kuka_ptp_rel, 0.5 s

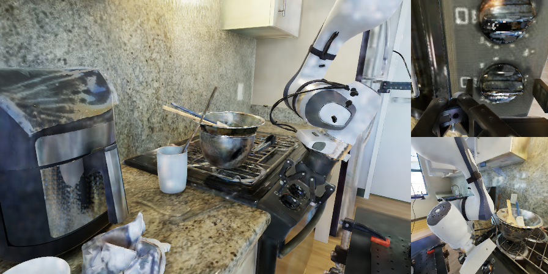R joints -43 9 26 -155 124 173 129, 350 -128 5, 39 6 -92, -92 3 -39, 72. Camera 209 551 355, 52 -81 -25, -84 -55 2

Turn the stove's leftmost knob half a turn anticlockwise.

PTP_REL {A1 -0.47, A2 -0.68, A3 0.89, A4 -0.55, A5 -1.52, A6 0.16, A7 2.40}
GRIP(14.3)
